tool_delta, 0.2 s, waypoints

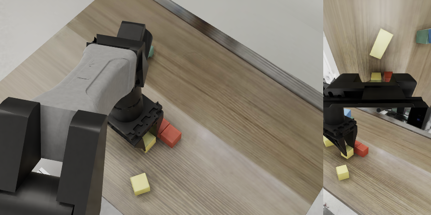R -26 721 273, 0 100 0, 65 0 76, 27. Camera 750, 0 90 43, 100 0 0

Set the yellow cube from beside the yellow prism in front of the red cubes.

R500501503500500501473
